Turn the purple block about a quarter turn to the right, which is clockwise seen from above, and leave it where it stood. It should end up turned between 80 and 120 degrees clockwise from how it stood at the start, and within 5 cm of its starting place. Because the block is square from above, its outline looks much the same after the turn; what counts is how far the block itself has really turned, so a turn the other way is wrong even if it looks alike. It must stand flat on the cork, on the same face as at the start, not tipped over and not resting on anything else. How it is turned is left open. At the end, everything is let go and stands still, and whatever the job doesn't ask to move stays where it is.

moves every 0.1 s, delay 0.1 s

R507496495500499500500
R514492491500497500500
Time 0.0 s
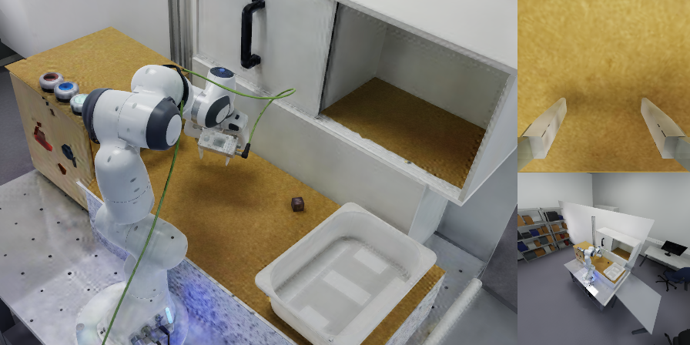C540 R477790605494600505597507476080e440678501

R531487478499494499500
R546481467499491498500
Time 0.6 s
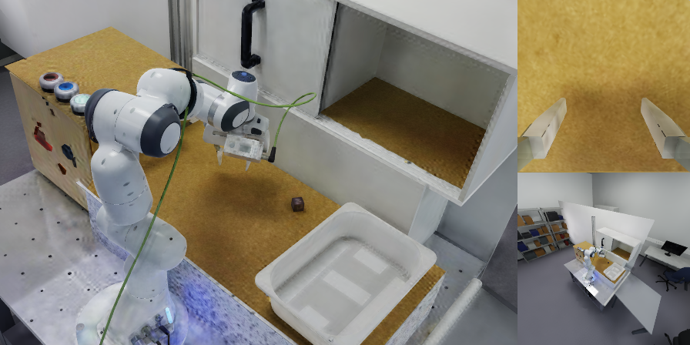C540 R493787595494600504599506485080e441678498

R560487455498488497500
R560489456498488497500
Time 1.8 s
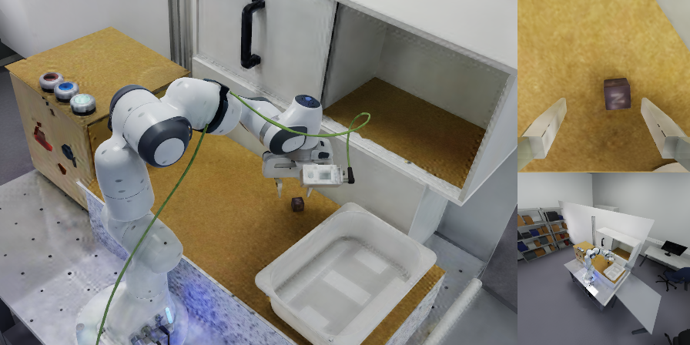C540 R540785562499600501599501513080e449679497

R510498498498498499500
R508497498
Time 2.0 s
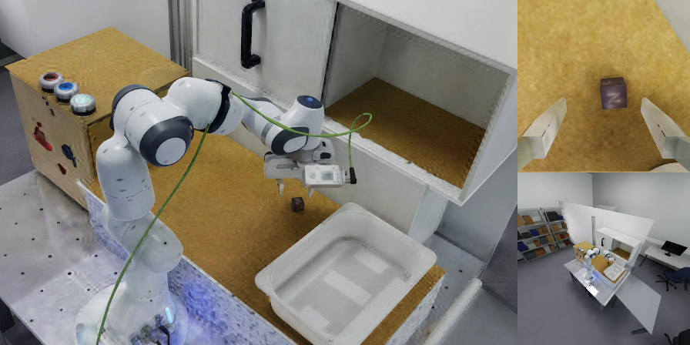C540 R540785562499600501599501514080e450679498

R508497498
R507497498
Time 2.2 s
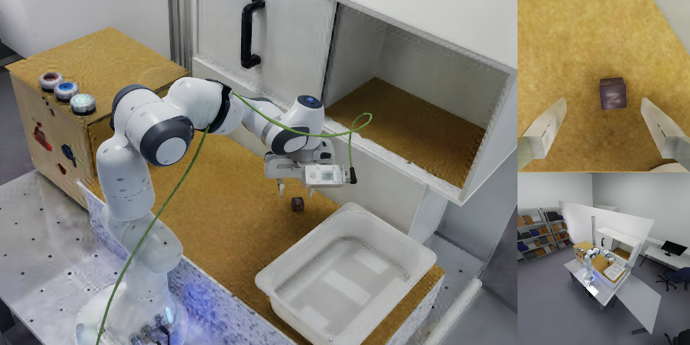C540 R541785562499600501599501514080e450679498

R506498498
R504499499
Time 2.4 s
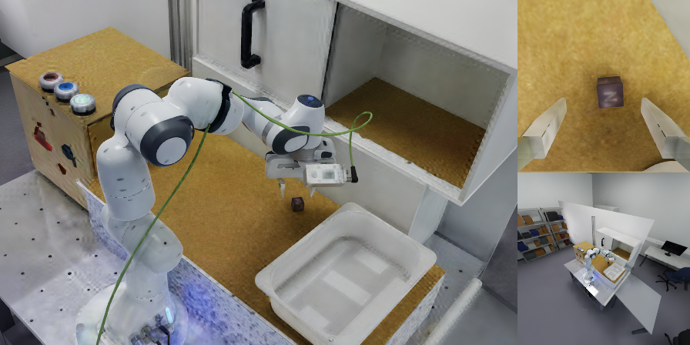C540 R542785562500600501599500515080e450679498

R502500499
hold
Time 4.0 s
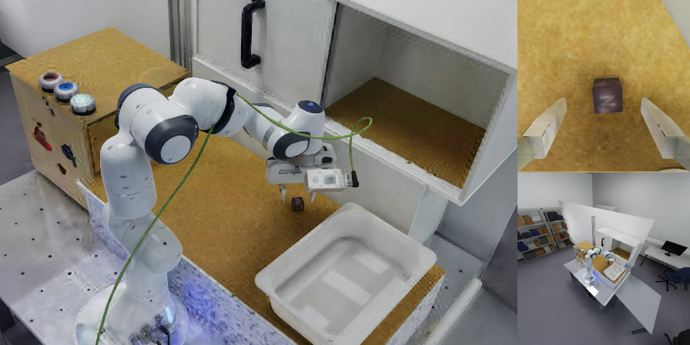C540 R542791561500600499599500516080e453679500

R501515501501500500460
R501510501501500500460
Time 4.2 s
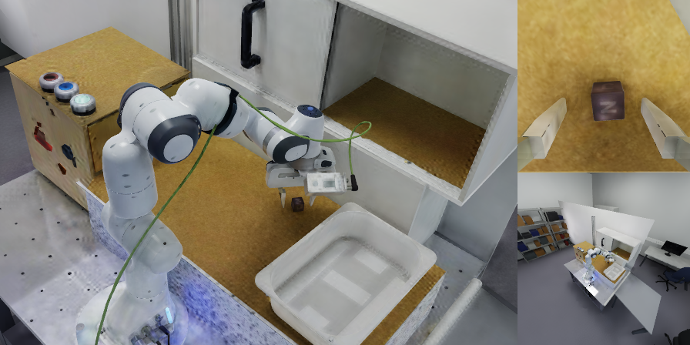C540 R542794561500600499599501516072e454680502

R500507501502500499460
R501505502502500499460
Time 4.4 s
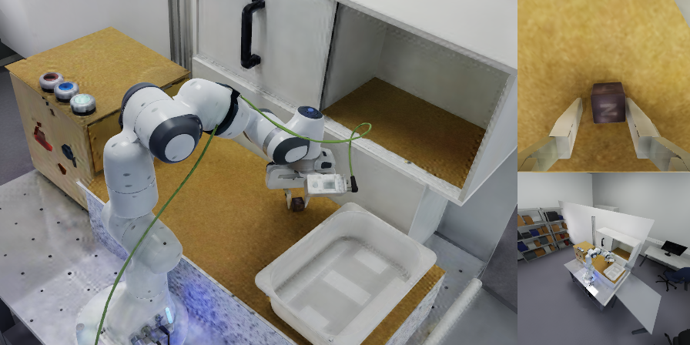C540 R542795561499600498599501516045e454680502

R501505502502500499468
R500505501502500499470
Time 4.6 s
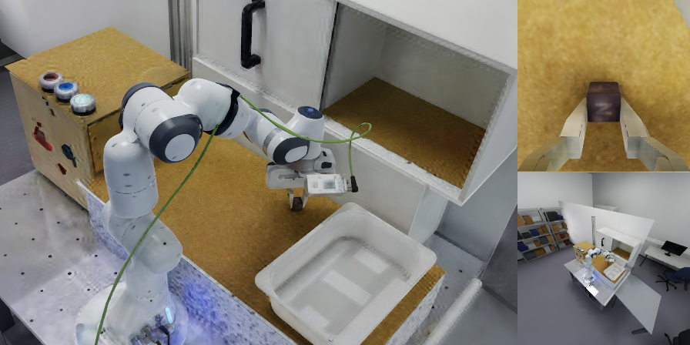C540 R543795561499600498599501516031e454680502

R500505501502500499470
R499505501501500500470
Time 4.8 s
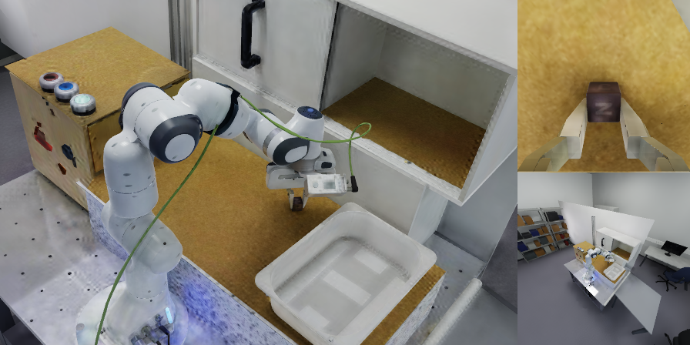C540 R543795561500600499599500517031e454680502

R498494500
R498484500
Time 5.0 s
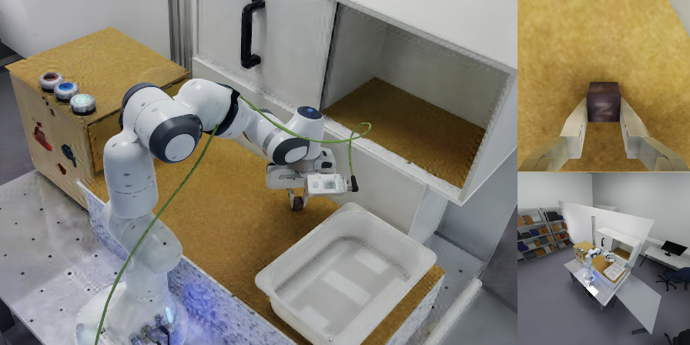C540 R543795561500600499599500517031e454680502

R498484500
R498484500
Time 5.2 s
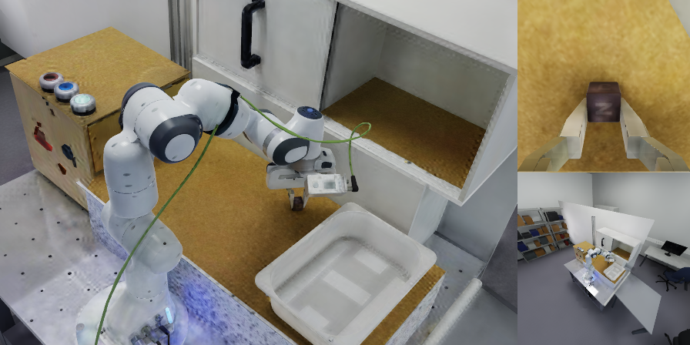C540 R543794561501600499599500517031e454680502

R497485500
R497487499
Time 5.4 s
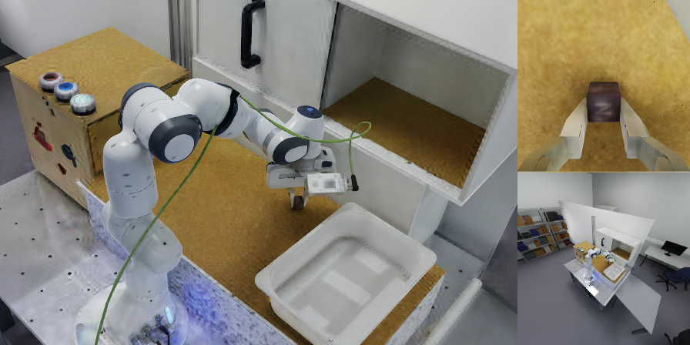C540 R543794561501600499599499517031e454680502

R498489500
R498493500
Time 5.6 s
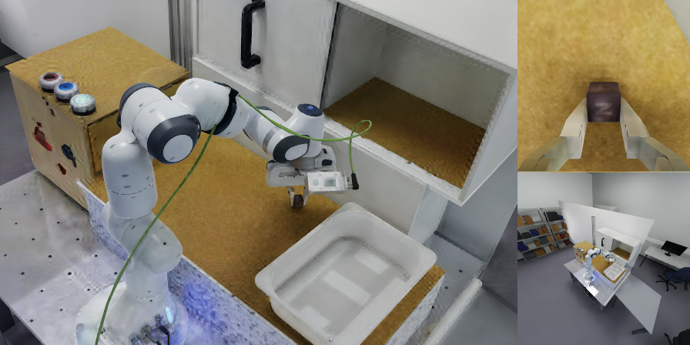C540 R543792561500600499599500517031e453679501

R499497500
hold
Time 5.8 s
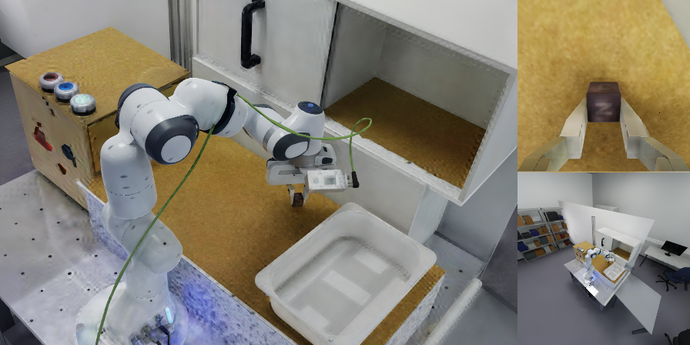C540 R543790561500600499599500517031e453679500

R500502501
R500503501
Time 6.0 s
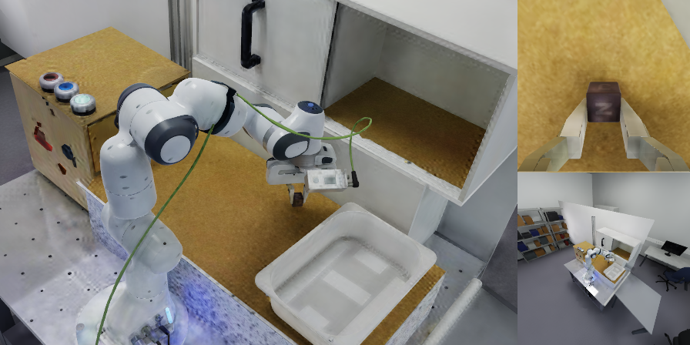C540 R542790561500600499599500517031e452679500

R500503501
R500503501
R500503501
R500502501
R500502501
R500502501
R500502501
R500502501
hold
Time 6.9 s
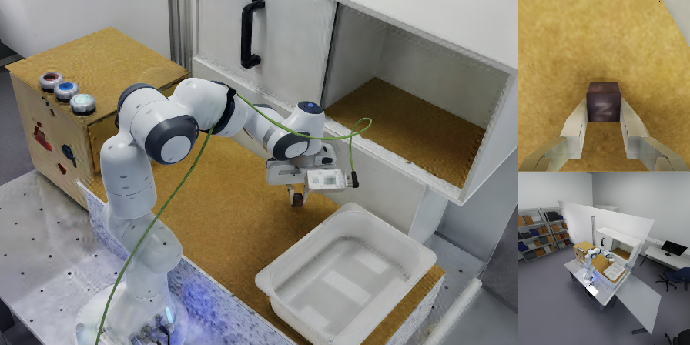C540 R542790561500600499599500517031e452679500

hold
hold
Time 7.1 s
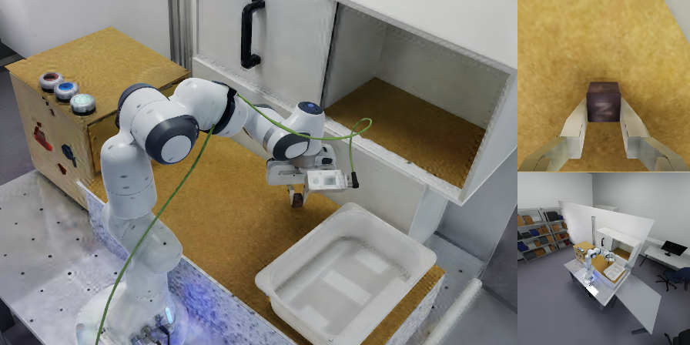C540 R542791561500600499599501517031e453679500

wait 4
R501499501501514500490
R501500501501527499490
R501500500500547499490
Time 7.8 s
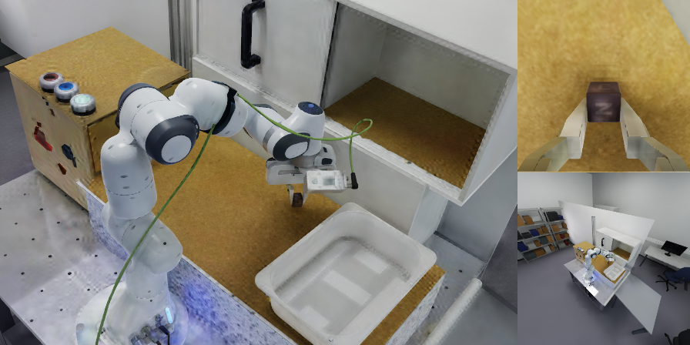C540 R542791561499600500599501515031e453679500

R501500499500560500490
R500500499499569500490
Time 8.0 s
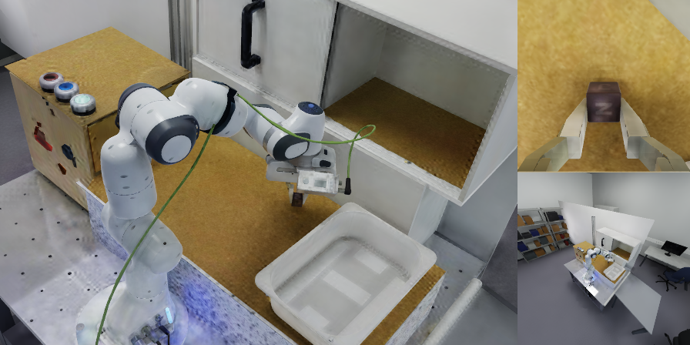C540 R542791562500600500600500495031e453679500

R500500498499572500490
R501500498499574500490
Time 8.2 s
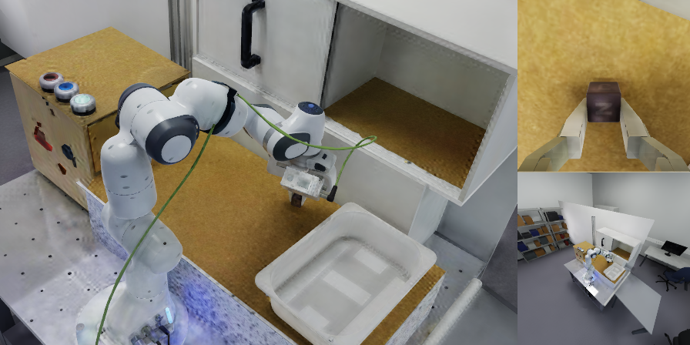C540 R542791562500600500592500462031e453679500

R501500498499574500490
R501500497499565500490
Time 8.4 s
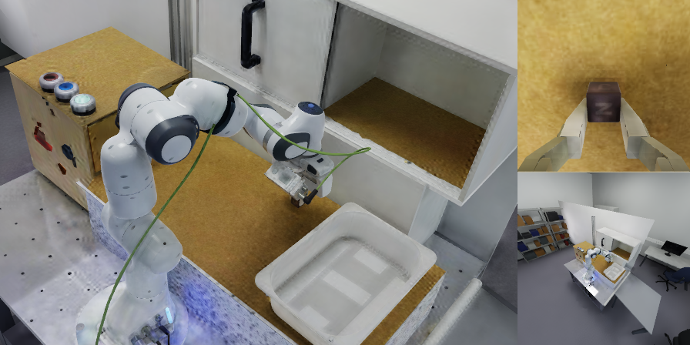C540 R542790562500600500564500423031e453679500

R501500496500556500490
R501503496500537500490
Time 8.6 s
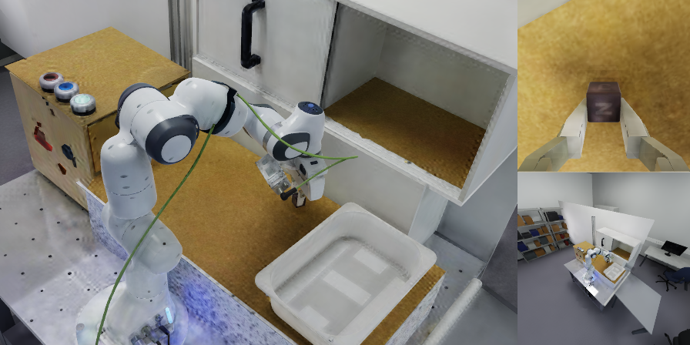C540 R542790562500600500542500409031e453679501

R501506496500521500490
R500509496499510500490
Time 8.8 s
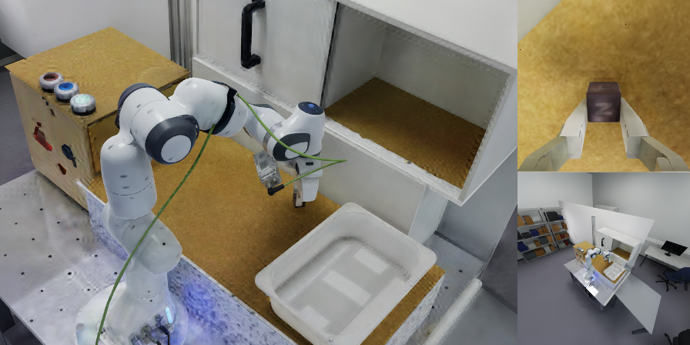C540 R542791562500600500517500402031e453679501

R500512497499505500490
R500513498499503500490
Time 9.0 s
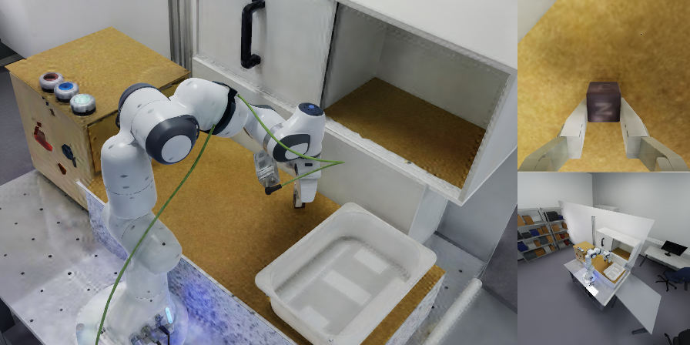C540 R543791562500600500514500401031e453679501

R500512498
R500512498
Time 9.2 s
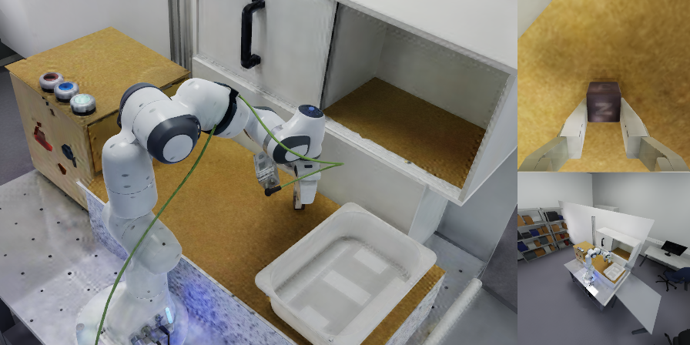C540 R543793562499600500513500401031e453679501

R500511498
R500508497
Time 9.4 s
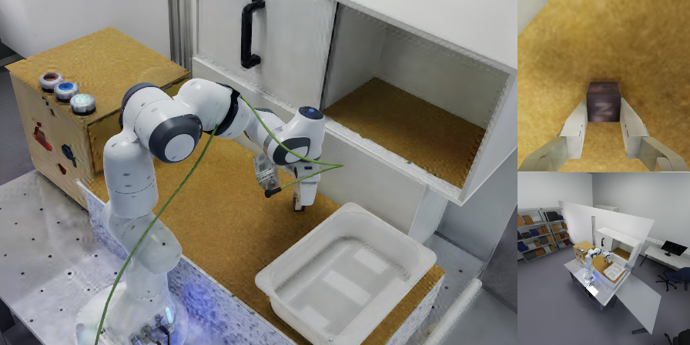C540 R543794562499600500513500401031e454680502

R499507497
R499507497
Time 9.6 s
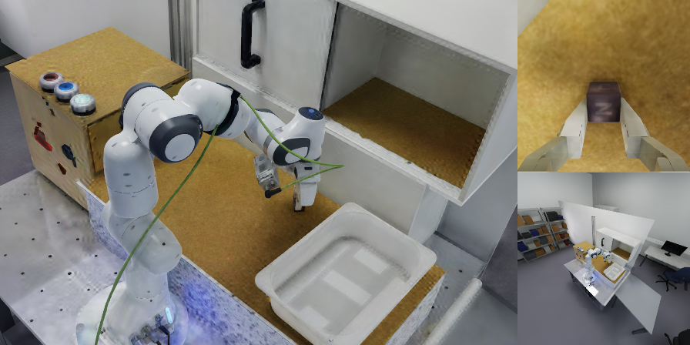C540 R543795562499600500513500401031e454680502

R499507497
R499507497
R499507497
R500500500500500500490
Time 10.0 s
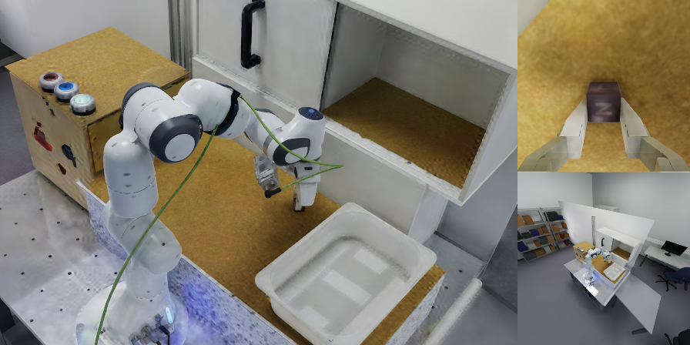C540 R543795562499600500513500401031e454680502

hold
hold
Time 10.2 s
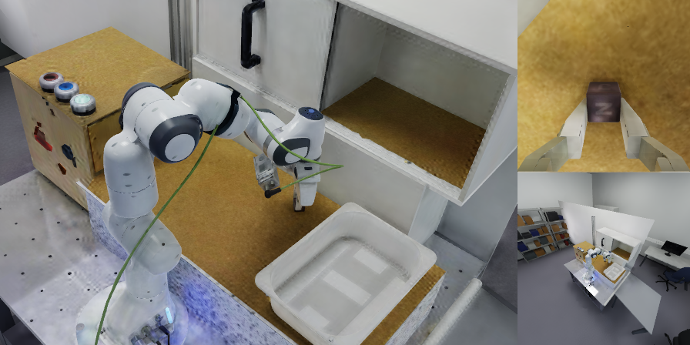C540 R543795562499600500513500401031e454680502

hold
R500500500500500500522
R500500500500500500522
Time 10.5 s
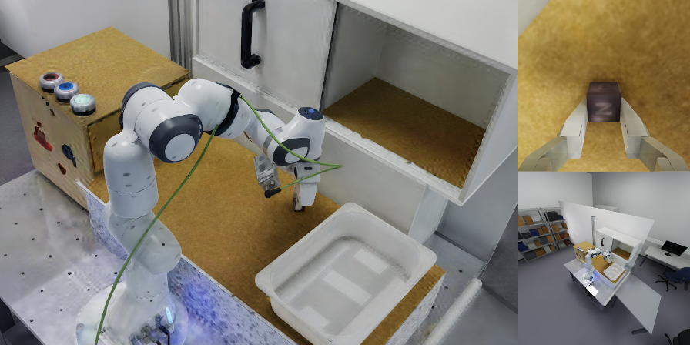C540 R543795562500600500513500401033e454680502

R500500500500500500517
hold
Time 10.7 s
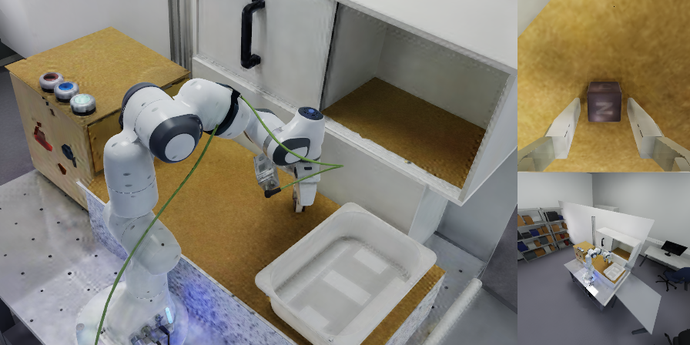C540 R543795562499600500513500401051e454680502

hold
hold
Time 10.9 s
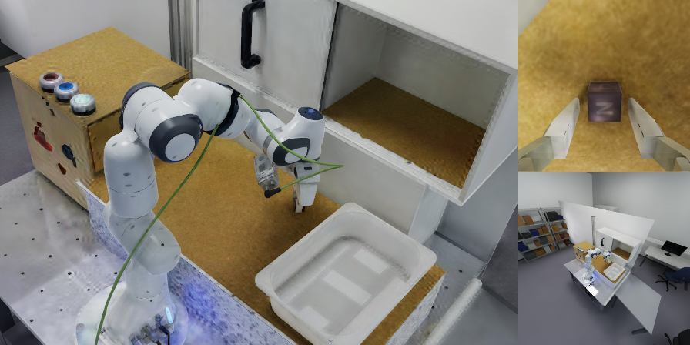C540 R543795562499600500513500401051e454680502

hold
R500481500500500500528
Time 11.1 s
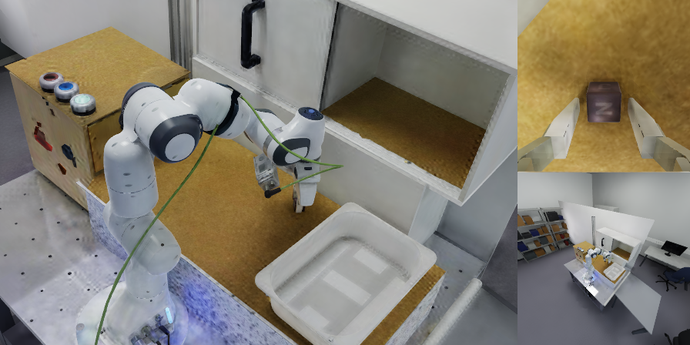C540 R543795562499600500513500401051e454680502

R500462500500500500528
R500439499500500500515
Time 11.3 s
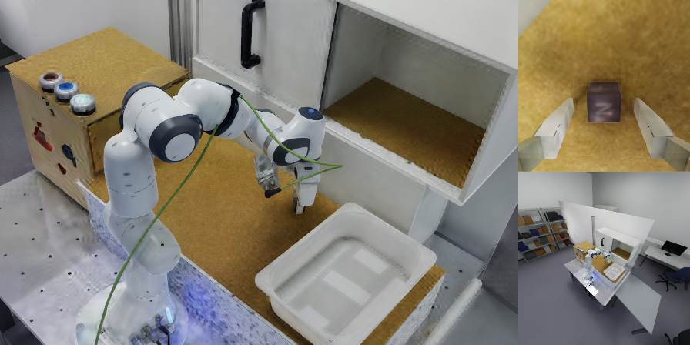C540 R543794562499600500513500401071e454680502

R498422498
R497436497
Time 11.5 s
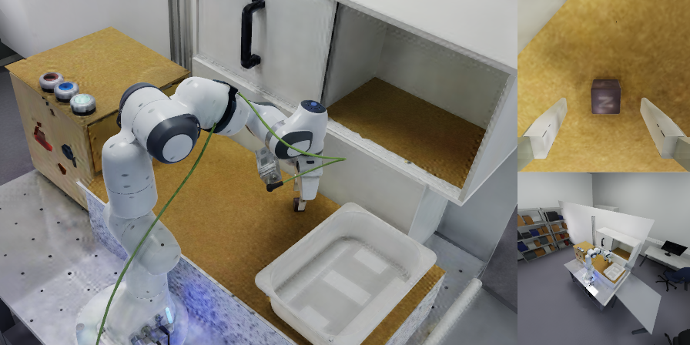C540 R544790563499600500513500401079e453679501

R496459496
R496482495
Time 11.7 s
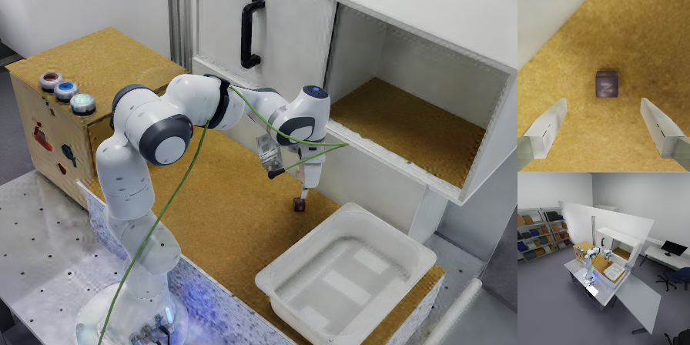C540 R544776563500600501513501401079e449679498

R496496495
R497500496
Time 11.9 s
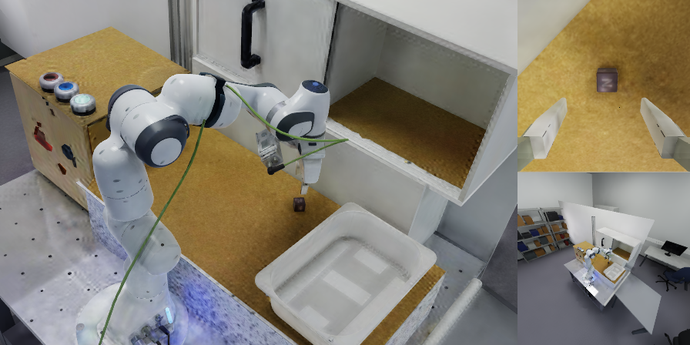C540 R544774563500600502513502401079e448678497

R497500496
R498499496
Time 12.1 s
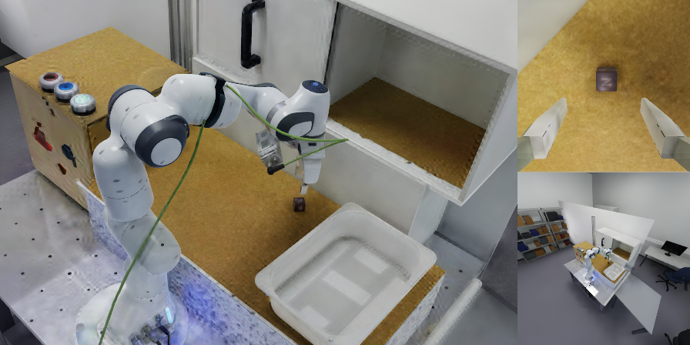C540 R543774563500600502513502401079e448678497

R499499497
R500499498
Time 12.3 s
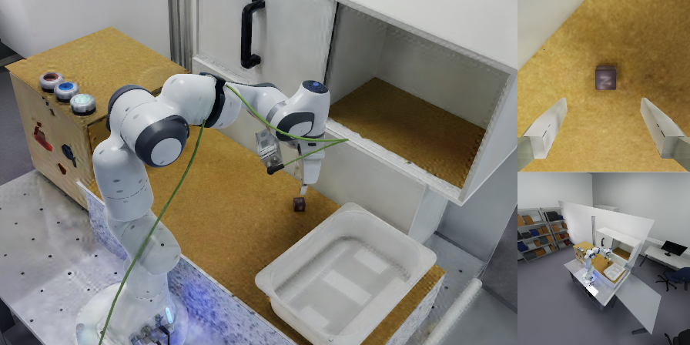C540 R543774563499600501513501401079e448678497

R501498498
R501498498
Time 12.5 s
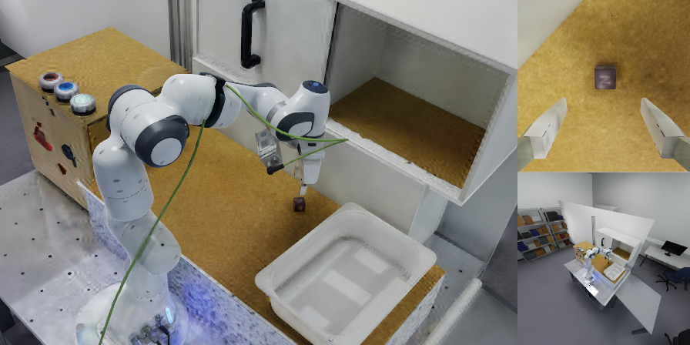C540 R543774563499600501513501401079e448678497

R501498498
R501498498
R501498498
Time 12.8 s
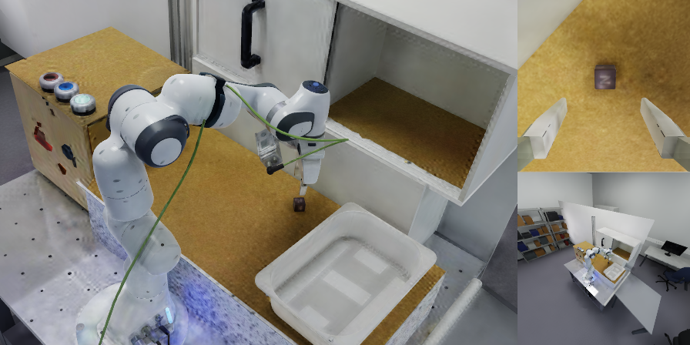C540 R543774562499600501513501401079e448678497

R500498499
hold
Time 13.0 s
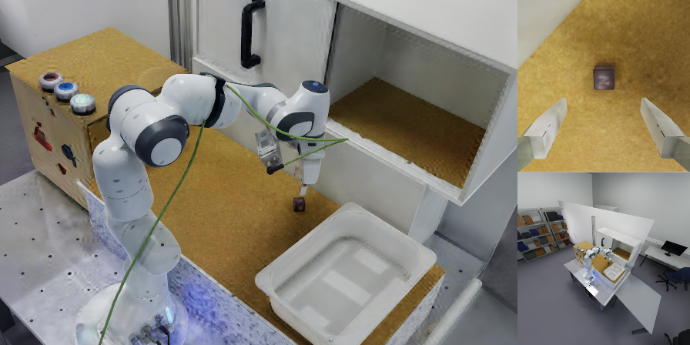C540 R543774562499600500513500401079e448678497

hold
hold
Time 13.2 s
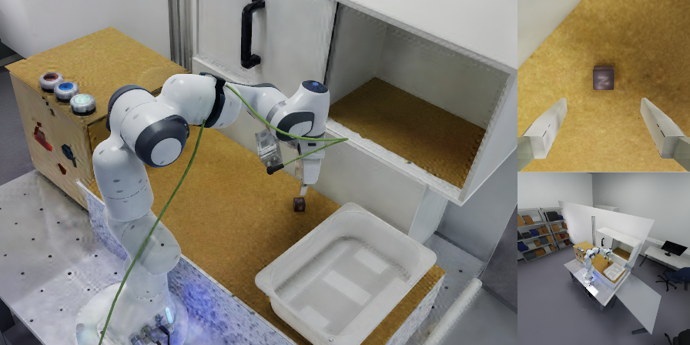C540 R543774562499600500513500401079e448678497

hold
hold
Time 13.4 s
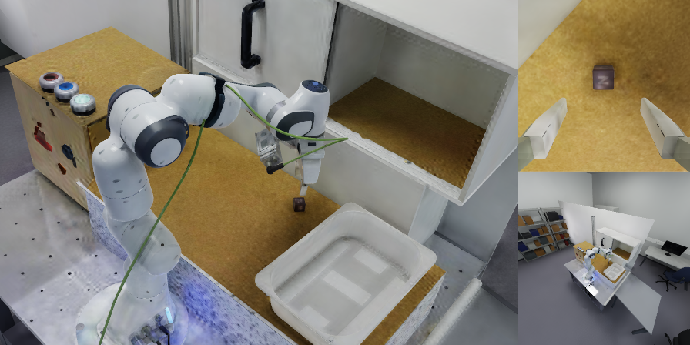C540 R543774562499600500513500401079e448678497

hold
hold
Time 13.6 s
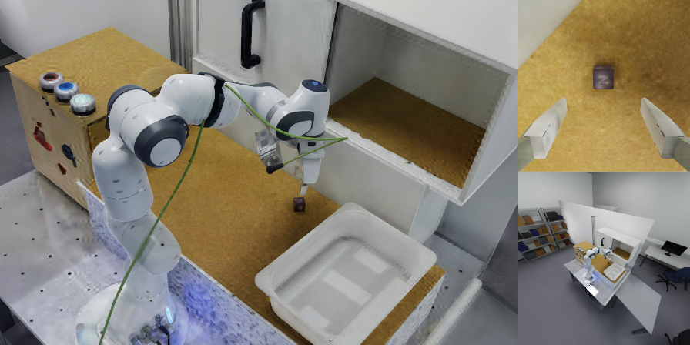C540 R543773562500600500513500401079e448678497

hold
hold
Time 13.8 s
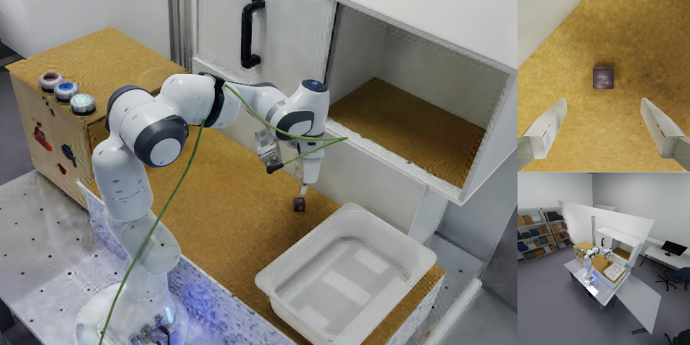C540 R543773562500600500513500401079e448678497

hold
hold
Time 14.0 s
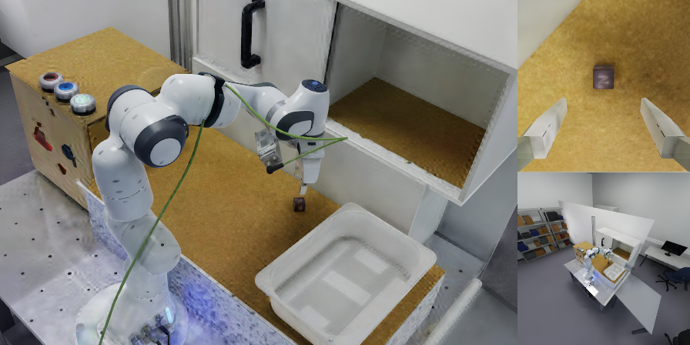C540 R543773562500600500513500401079e448678497

hold
hold
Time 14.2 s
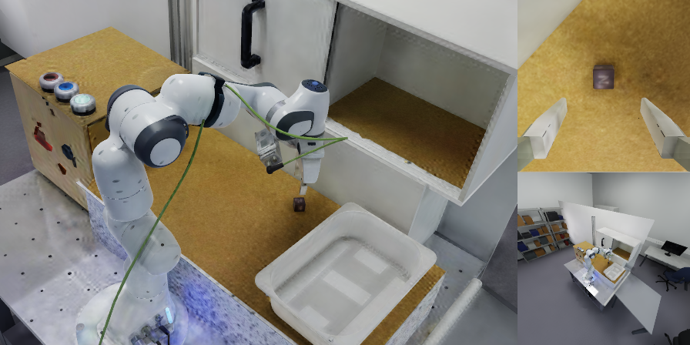C540 R543773562500600500513500401079e448678497

hold
hold
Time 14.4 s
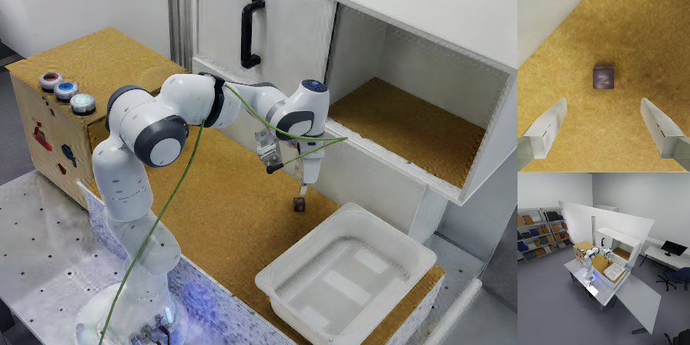C540 R543773562500600500513500401079e448678497

hold
hold
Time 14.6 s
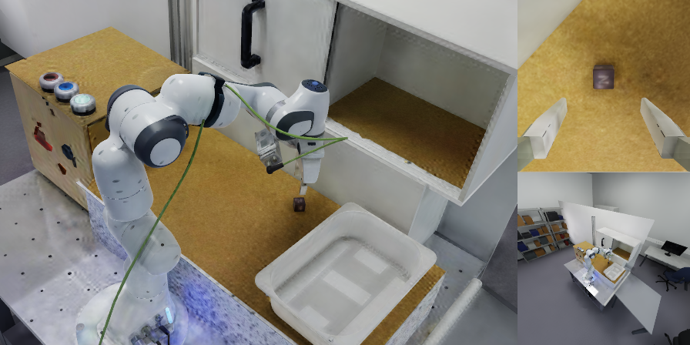C540 R543773562500600500513500401079e448678497

done
